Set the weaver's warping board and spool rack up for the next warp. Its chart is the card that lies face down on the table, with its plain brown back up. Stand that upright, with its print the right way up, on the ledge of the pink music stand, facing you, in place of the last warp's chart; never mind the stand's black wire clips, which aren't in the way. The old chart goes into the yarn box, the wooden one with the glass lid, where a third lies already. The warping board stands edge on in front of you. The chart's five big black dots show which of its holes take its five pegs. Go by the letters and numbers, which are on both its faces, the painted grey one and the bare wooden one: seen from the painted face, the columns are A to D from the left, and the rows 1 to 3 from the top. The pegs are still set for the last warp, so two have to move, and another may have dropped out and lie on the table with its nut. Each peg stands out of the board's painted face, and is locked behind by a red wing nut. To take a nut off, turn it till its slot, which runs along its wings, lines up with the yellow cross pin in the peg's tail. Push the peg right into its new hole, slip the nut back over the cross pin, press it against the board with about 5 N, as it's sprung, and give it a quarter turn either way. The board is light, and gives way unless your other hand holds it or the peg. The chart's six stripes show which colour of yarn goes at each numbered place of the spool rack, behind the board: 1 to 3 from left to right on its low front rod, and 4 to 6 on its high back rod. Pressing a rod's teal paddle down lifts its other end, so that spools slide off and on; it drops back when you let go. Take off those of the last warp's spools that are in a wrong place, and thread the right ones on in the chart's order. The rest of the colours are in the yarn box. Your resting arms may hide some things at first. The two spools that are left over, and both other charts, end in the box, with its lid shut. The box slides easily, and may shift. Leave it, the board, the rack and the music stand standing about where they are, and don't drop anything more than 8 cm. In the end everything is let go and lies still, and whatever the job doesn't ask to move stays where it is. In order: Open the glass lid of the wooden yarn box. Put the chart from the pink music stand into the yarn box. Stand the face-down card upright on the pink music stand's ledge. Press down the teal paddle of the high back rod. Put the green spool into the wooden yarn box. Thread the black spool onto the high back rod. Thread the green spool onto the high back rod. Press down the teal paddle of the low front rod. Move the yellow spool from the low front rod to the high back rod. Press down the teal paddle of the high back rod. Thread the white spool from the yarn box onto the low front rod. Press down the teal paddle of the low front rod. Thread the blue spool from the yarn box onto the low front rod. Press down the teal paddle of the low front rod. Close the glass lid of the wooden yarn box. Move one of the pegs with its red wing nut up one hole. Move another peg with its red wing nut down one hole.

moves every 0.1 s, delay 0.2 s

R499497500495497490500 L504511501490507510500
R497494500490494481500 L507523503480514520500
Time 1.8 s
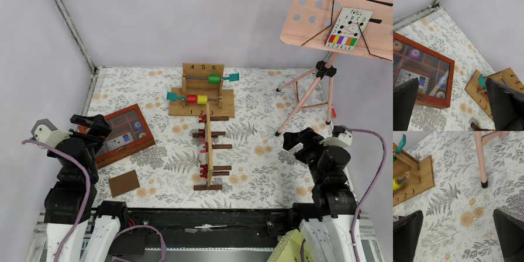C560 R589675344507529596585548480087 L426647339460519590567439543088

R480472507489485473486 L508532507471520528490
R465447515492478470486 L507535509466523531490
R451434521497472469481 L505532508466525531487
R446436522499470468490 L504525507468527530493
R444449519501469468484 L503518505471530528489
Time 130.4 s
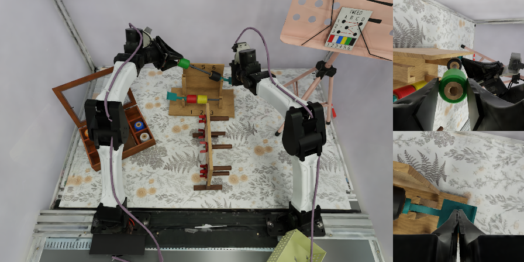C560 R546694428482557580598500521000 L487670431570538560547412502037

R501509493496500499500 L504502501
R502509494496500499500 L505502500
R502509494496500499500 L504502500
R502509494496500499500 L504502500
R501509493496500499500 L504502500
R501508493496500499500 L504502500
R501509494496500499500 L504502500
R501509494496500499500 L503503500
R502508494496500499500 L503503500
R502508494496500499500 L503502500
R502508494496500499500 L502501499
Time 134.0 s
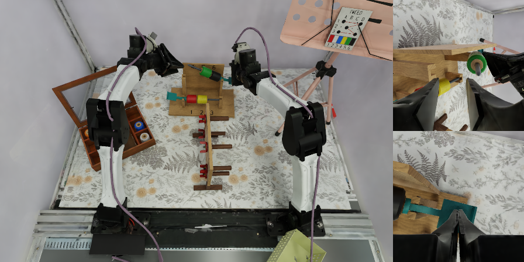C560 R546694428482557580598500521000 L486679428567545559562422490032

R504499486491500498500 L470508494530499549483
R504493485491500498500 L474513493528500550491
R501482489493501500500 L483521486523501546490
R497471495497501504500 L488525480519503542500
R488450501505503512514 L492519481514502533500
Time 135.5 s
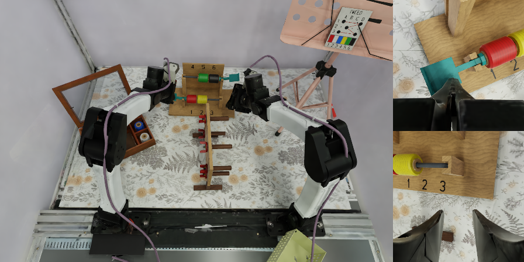C560 R540700393468565569591542502038 L481703410538562569590492458000

R473433527508503547510 L488520508505494506500
R482429558511504541506 L487526505502494507500
R490440578511505535500 L487531502499494507500
R494445578513504526500 L486531500497494508500
R497442568517503520500 L486530499496494508500
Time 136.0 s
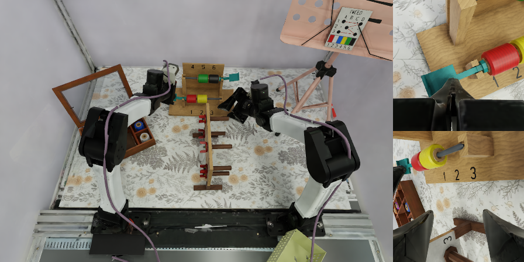C560 R533702392449555566564576486061 L481704412539555574590494457000

R496436545519501514500 L486527498495494508500
R494432534521500511500 L486525498495495508500
R493433527521500509500 L486524498495495508500
R494435526521500508500 L486524498495495508500
R495436526521500507500 L486523498496494508500
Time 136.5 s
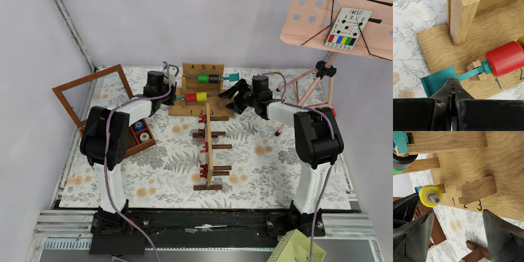C560 R534704405446552566552582478061 L481705412538555574590494457000

R495436526522500507500 L487521498496495508500
R495439524521500507500 L487519498496495507500
R497449519518500506500 L488515497496496506500
R499461512513500504500 L490513496497496505500
R498464510512500504500 L492512496496497504500
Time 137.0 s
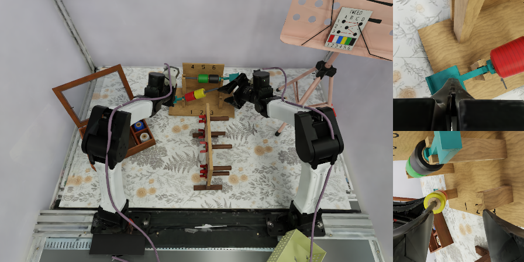C560 R533698409444545569549585484061 L480708413536557574591497459000

R497466509512500503500 L494511495496498503500
R495467508511499503500 L496511495496499502500
R495469507511499503500 L497511495496499501500
R496479504507499502500 L498510495496499501500
R499510497 L498510494496500501500
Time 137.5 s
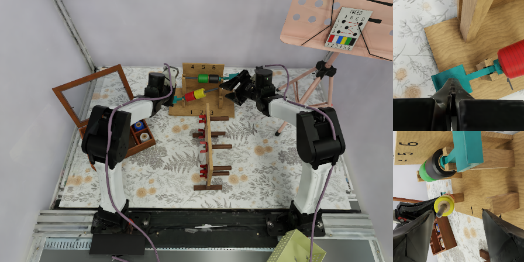C560 R533690412443537573547588491060 L478708413532557575592499461000

R500537494490500497500 L498510494496500501500
R501544494487500496500 L498510494496500501500
R502544494488500496500 L498510494496500501500
R502541494488501496500 L498510494496500501500
R502531494491501497500 L498510494496500501500
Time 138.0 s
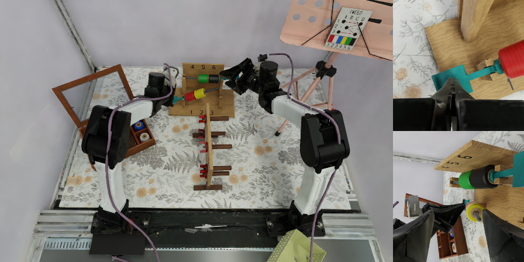C560 R533679414442527577544590502060 L478708413532557575592500461000

R502516496495501498500 L499510494496500501500
R501503499 L499510494496500501500
R501497502 L498510494496500501500
R501496502 L498510494496500501500
R500496501 L498510494496500501500
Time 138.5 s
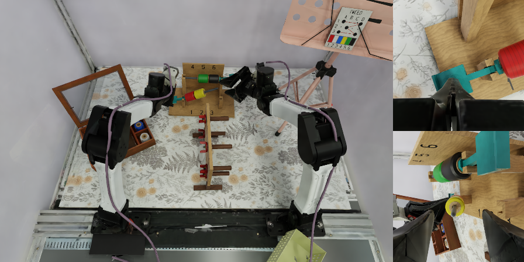C560 R533689412443536573546588493060 L478708413532557575592500461000

R494497504503502500500 L499510494496500501500
R488498507504503501500 L498510494496500501500
R479503507504503501500 L498510494496500501500
R472508507503501502500 L498510494496500501500
R470511506503501502500 L499510494496500501500
R470509507503501502500 L499510494496500501500
R472501509504501502500 L498510494496500501500
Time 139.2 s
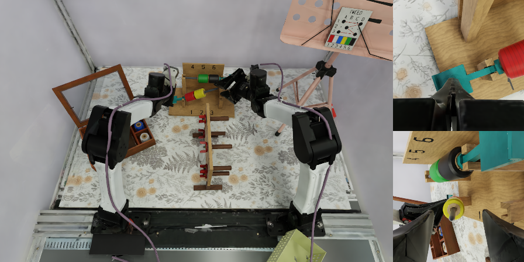C560 R527693412444537574548588492060 L478708413532557575592500461000

R473495510505501503500 L498510494496499501500
R476490512506501503500 L498510494496499501500
R478488512506501504500 L498510494496500501500
R480489510506500503500 L498510494496500500500
R478493506504498502500 L498510494496500500500
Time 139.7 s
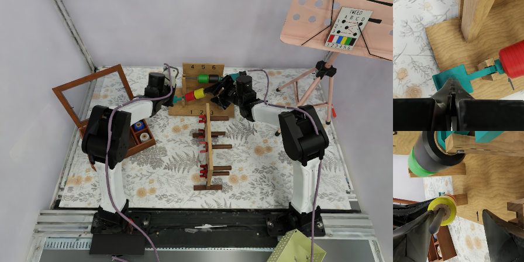C560 R518701411444539573548587490060 L478708413532558575592500461000

R480495502503497502500 L499510494496500500500
R480495500503496502500 L500510494496500500500
R482495498502496502500 L500510494496500500500
R482494497502495502500 L500510494496500500500
R482494497502495502500 L499510494496500500500
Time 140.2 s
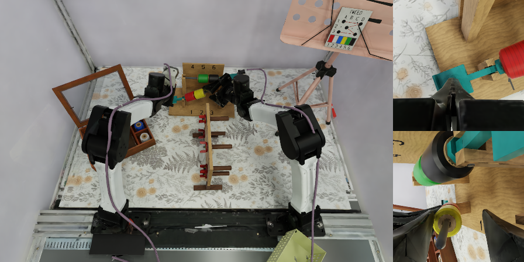C560 R517700414447537576548587491060 L478708413532558575592500461000

R482494496502495502500 L499510494496500500500
R483494496501495502500 L499510494496500500500
R484495494501494502500 L500510494496500500500
R484496493501494503500 L500510494496500500500
R486497491500494502500 L500510494496500500500
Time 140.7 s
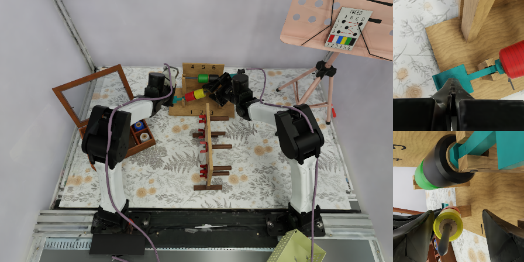C560 R516700416448537577548587491060 L478708413532558575592500461000

R486498490500494502500 L499510494496500500500
R486498490500494502500 L499510494496500500500
R489498488499492501500 L499510494496500500500
R493497486499491501500 L500510494496500500500
R497495486499491501500 L500510494496500500500
R502492487499492501500 L500510494496500500500
R506489488499493501500 L499510494496500500500
R509487489500494502500 L499510494496500500500
R509487489500494502500 L499510494496500500500
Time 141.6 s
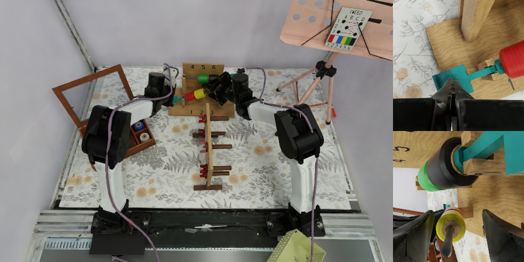C560 R516699416447536577548587492060 L478708413532558575592500461000

R508488490500495501500 L500510494496500500500
R508489491500496501500 L500510494496500500500
R508489491500497500500 L500510494496500500500
R508489491500497500500 L499510494496500500500
R508489492500497500500 L499510494496500500500
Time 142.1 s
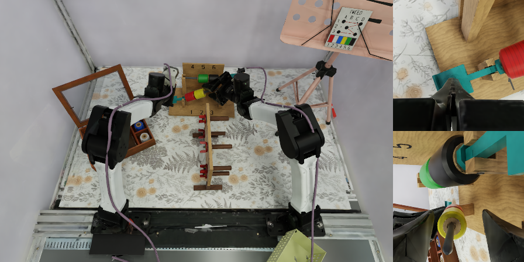C560 R516699416445535576547588493060 L478708413532558575592500461000

R508490493 L499510494496500500500
R509494498 L500510494496500500500
R512497505501504499500 L500510494496500500500
R511498508501505498500 L500510494496500500500
R510499509501505499500 L499510494496500500500
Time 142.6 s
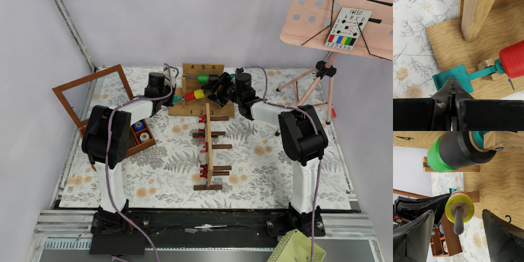C560 R515696411438535570546589496060 L478708413532558575592500461000

R509499509501505499500 L499510494496500500500
R508498509502505499500 L499510494496500500500
R506498507502504499500 L500510494496500500500
R504497505 L500510494496500500500
R501497503 L500510494496500500500
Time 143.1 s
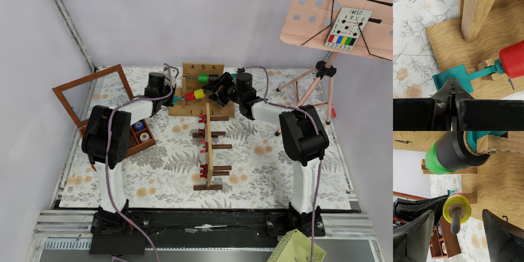C560 R516697412440536572547588495060 L478708413532558575592500461000

R500497501 L499510494496500500500
R499496501 L499510494496500500500
R499497500 L499510494496500500500
R499497500 L500510494496500500500
R499497500 L500510494496500500500
R499498500 L500510494496500500500
L499510494496500500500
L499510494496500500500
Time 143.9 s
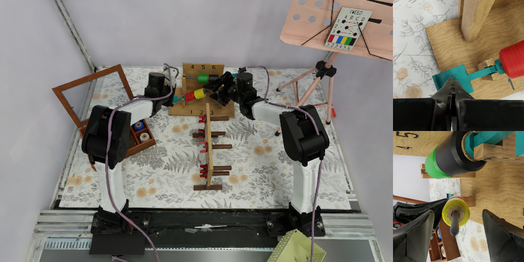C560 R517696412442536573548588495060 L478708413532558575592500461000

L499510494496500500500
L500510494496500500500
L500510494496500500500
L500510494496500500500
L499510494496500500500
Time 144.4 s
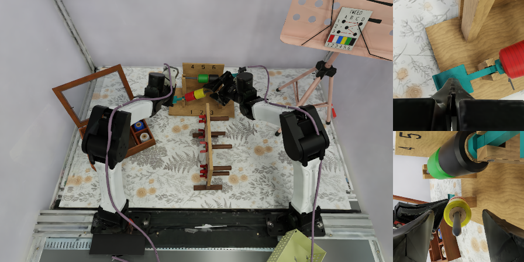C560 R517696413442535573547588495060 L478708413532558575592500461000

R498503502498502500500 L499510494496500500500
R497506503498503500500 L499510494496500500500
R493507504498503500500 L499510494496500500500
R489508503497503500500 L500510494496500500500
R485508504498502500500 L500510494496500500500
R482508504 L500510494496500500500
R479509502 L499510494496500500500
R478514500497499500500 L499510494496500500500
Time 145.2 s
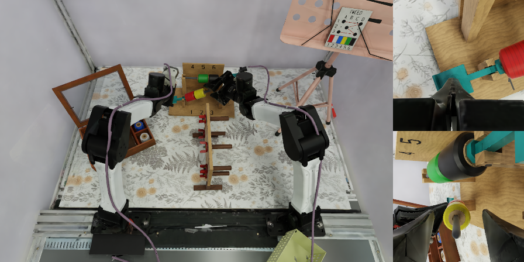C560 R517695414444535576548588495060 L478708413532558575592500461000

R483518500496499500500 L499510494496500500500
R488520502495499500500 L500510494496500500500
R491521502495500500500 L500510494496500500500
R491521502495500500500 L500510494496500500500
R491521501495500500500 L499510494496500500500
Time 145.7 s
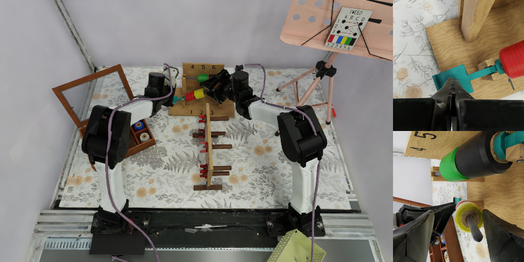C560 R514693414444533576548588497060 L478708413532558575592500461000

R491521501495499500500 L499510494496500500500
R491521499495499500500 L499510494496500500500
R493520497494499500500 L500510494496500500500
R496509496496499500500 L500510494496500500500
R500497499 L500510494496500500500
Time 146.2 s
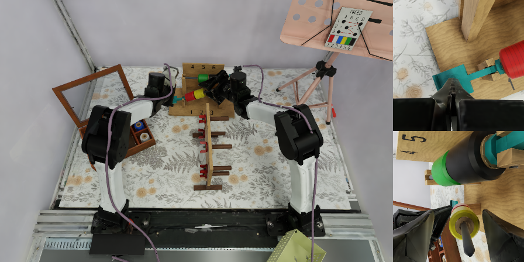C560 R512698415444535575548587495060 L478708413532558575592500461000

R502492501 L499510494496500500500
R502493500 L499510494496500500500
R502493500 L499510494496500500500
R501493500 L499510494496500500500
R501493500 L500510494496500500500
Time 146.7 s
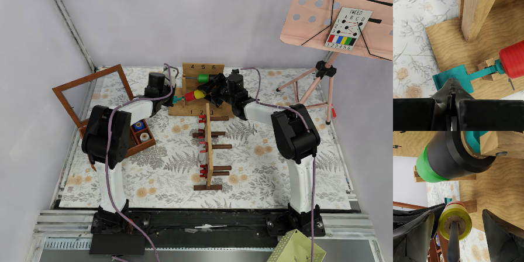C560 R511700414444537574548587493060 L478708413532558575592500461000

R500494499 L500510494496500500500
R500494499 L500510494496500500500
R500494499 L499510494496500500500
R500494499 L499510494496500500500
R500494500 L499510494496500500500
R500494500 L500510494496500500500
